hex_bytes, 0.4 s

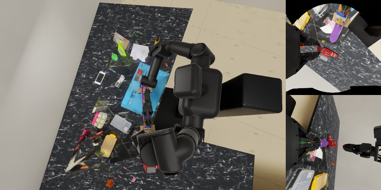R 38 1133 -17, 6 26 -96, -100 0 -7, 8. L 23 1027 -219, 10 91 -41, 50 -40 -77, 24. Camera 1259, 0 98 19, 100 0 0

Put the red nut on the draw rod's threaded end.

800800800800800800FFA8407218525F69DB586D88
